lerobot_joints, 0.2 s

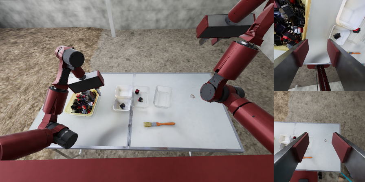R joints 166 -102 -74 -93 -26 131 -22, 614 -312 430, 53 0 -85, -1 -100 0, 47. L joints -122 -101 115 -99 -16 126 -47, 544 237 164, 3 -17 -99, 17 -97 17, 38. Torso joints 547. Base. Head 0 50. Camera 95 -3 748, 62 1 -78, -2 -100 -2
{"right_j1.pos": 165.8, "right_j2.pos": -101.6, "right_j3.pos": -73.8, "right_j4.pos": -92.8, "right_j5.pos": -26.3, "right_j6.pos": 130.9, "right_j7.pos": -21.8, "right_grip.pos": 51, "left_j1.pos": -122.1, "left_j2.pos": -100.9, "left_j3.pos": 115.3, "left_j4.pos": -99.5, "left_j5.pos": -15.6, "left_j6.pos": 125.9, "left_j7.pos": -47.2, "left_grip.pos": 41, "t1.pos": 546.9, "forward.pos": 0.0, "left.pos": 0.0, "turn_left.pos": 0.0, "pan.pos": 0.0, "tilt.pos": 49.9}

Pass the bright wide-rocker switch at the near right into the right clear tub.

{"right_j1.pos": 165.8, "right_j2.pos": -101.6, "right_j3.pos": -73.8, "right_j4.pos": -92.8, "right_j5.pos": -26.3, "right_j6.pos": 130.9, "right_j7.pos": -21.8, "right_grip.pos": 50, "left_j1.pos": -120.6, "left_j2.pos": -92.1, "left_j3.pos": 115.4, "left_j4.pos": -100.3, "left_j5.pos": -25.1, "left_j6.pos": 121.2, "left_j7.pos": -41.5, "left_grip.pos": 38, "t1.pos": 546.9, "forward.pos": 0.0, "left.pos": 0.0, "turn_left.pos": 0.0, "pan.pos": 0.0, "tilt.pos": 49.9}
